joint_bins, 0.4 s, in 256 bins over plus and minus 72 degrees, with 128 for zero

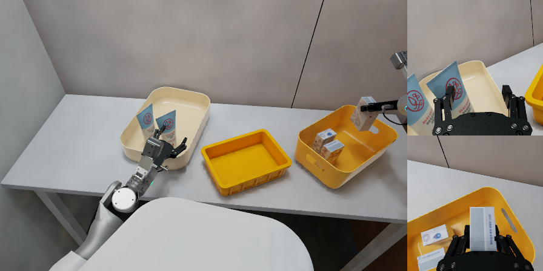R joints 85 51 -68 -36 46 46 39, 676 -496 207, 70 14 -70, 19 -98 0, 31. L joints -13 25 26 -95 -13 2 1, 589 121 141, 91 -39 9, -36 -89 -29, 72. Camera -13 -10 769, 69 4 -72, 6 -100 0

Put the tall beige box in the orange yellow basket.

129 127 127 130 127 128 129 86 128 128 128 128 128 128 128 255
